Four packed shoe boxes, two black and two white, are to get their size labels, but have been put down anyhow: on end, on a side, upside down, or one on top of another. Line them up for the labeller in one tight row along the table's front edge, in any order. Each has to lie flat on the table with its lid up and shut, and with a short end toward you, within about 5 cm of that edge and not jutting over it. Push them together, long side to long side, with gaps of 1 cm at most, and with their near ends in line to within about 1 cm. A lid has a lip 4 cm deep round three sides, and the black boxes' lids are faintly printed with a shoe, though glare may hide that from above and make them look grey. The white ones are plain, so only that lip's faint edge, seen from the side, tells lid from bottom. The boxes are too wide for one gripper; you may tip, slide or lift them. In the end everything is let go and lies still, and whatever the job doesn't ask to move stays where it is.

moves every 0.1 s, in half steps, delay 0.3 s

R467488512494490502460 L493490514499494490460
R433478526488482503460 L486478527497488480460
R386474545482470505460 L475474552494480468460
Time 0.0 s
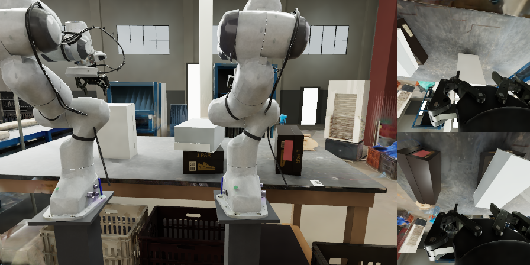C511 R551516562500588548400500500088e538471413 L372515562500587549400500500088e384470411

R349474563477462509472 L464474572492474460473
R326482576473456512487 L457482591487470457487
R317488585471454512500 L456488603485468453500
R313494589471452514500 L456492611483468453500
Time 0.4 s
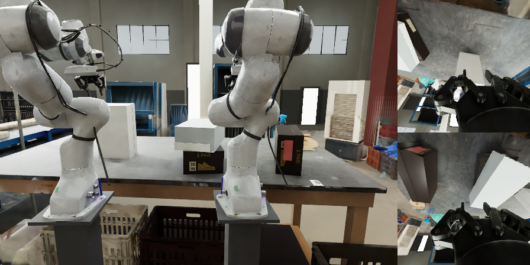C511 R543514563495589545400499492052e541468416 L370513564505587549401508494052e383468414

R313498589473450514500 L456494613483468453500
R313500587475450515500 L458494613481468453500
R313498585477450517500 L458496611481468453500
R312498583479450521500 L458496607479470453500
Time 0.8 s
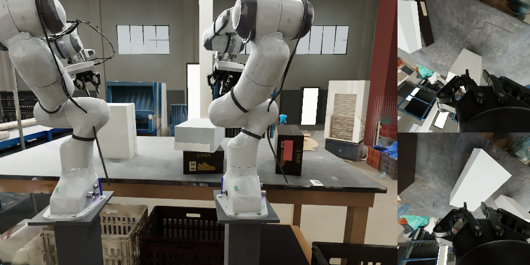C511 R517512573481593533405492470044e548455434 L362512575517587545407530478044e380457429

R314498583481450523500 L458496605477470453500
R317498585483452525500 L458498603475470453500
R317500585485452525500 L456498605473470455500
R315502587488454527500 L456500607472472458500
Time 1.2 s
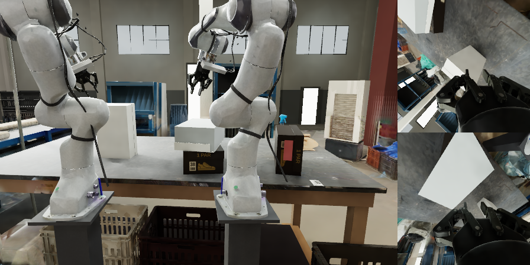C511 R486513585466593515419479446044e544445461 L355514591533585542424550459044e375448451

R313502587488454529500 L454502607472472458500
R313504587490454531500 L454506609470474460500
R313506587492454533500 L452510609470474460500
R313508589496456534500 L450512609468474462500
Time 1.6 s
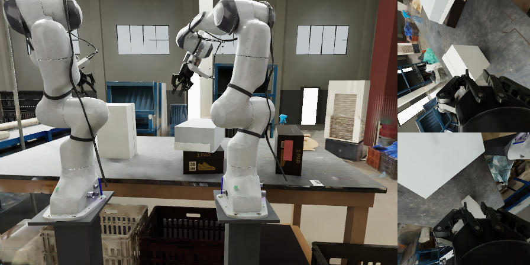C511 R460515595452588500437466431044e534445484 L349515603547580538445560442044e374445473

R311510587498456536500 L446516607468476462500
R316512583498458536500 L446522599466478466500
R326512578498462536500 L447526591468480468500
R352518573500468534500 L456530577470484472500
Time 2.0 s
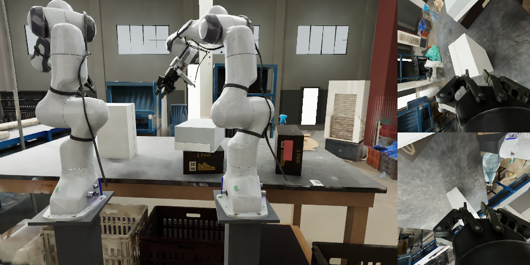C511 R437517605442580488456456421044e523451504 L344516615558574535465561429044e374448495

R374522565500472532500 L468530564474486473500
R419510547499480524500 L480518543483492481500
R452496531499488518500 L490502527489496489500
R477480517499494512500 L495488516496498494500
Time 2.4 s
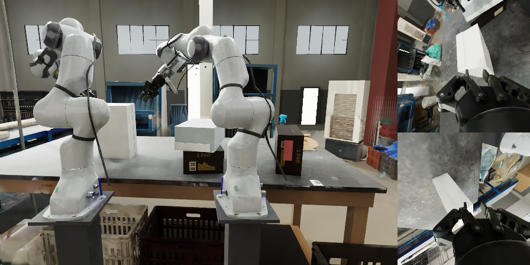C511 R413522614434571476478452415044e512466523 L338521626567568531483554418044e370459516

R488470507499496510500 L501478510
R492470500498496508500 L502478508
R492476498496498508500 L502482504
R494486498496498506500 L500486504
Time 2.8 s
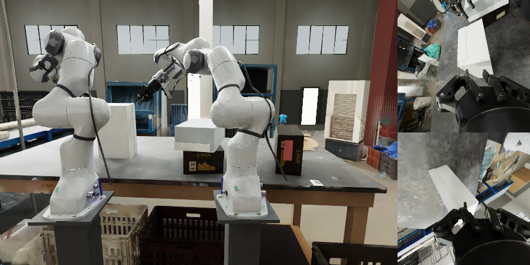C511 R406525619432568473486451414044e508476531 L335525630569567528487550414044e367465523

R496496500 L500492502
R496502502
R496504502
R496504502 L500504502
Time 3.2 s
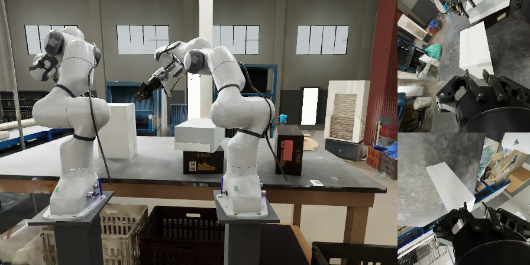C511 R406522618430566472488450414044e508477532 L336522630570566528488550414044e367465523

L500504502
hold
hold
hold
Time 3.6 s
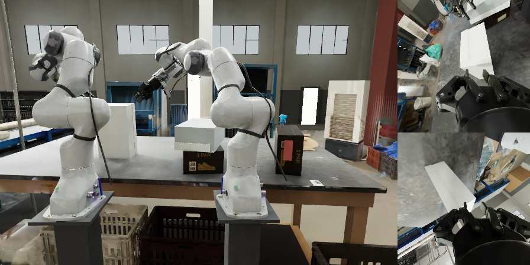C511 R405523619430565471489449415044e508478533 L336522630570565529488550414044e366465523

hold
hold
hold
R492536496 L504538496
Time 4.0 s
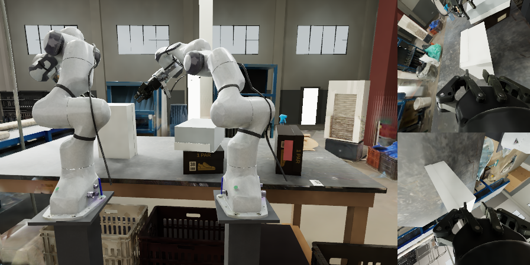C511 R405522619430565471489449414044e508478533 L336522631570565528488550414044e366465523

R484574495 L510574493
R474614496 L518612491
R464640498 L525638489
R464634500 L531632486
R466618502 L535616486
R470582508 L536582492
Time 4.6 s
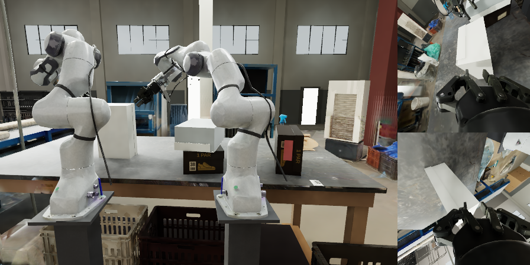C511 R404531618430565470489449415044e507480534 L336532630571565528489549413044e366466525

R473554514 L534556498
R471526516 L534532498504500504500
R467510518506500502500 L536518498504500504500
R463502516 L538510494506500504500
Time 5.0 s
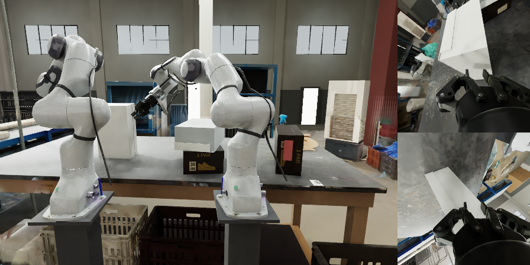C511 R399550618430565469489448416044e503487536 L340550630571565527490548413044e368468527

R461502512 L541504490506502502500
R454496503504504502500 L555494481504506498500
R448490493502504506500 L574486472504510492500
R431478482503506510500 L606478462501516484500
